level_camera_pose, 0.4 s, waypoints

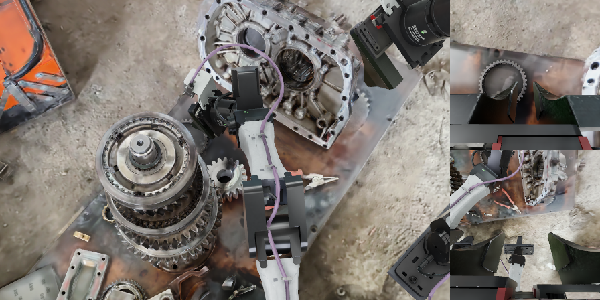R 250 630 414, -34 88 34, 70 0 71, 87. L -64 1016 506, -76 53 37, 45 2 89, 30. Camera 1049, 0 92 39, 100 0 0
R563658353466588534570500571087 L484754376424553537545502589030

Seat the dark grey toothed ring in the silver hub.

L483757377425554537546502589029
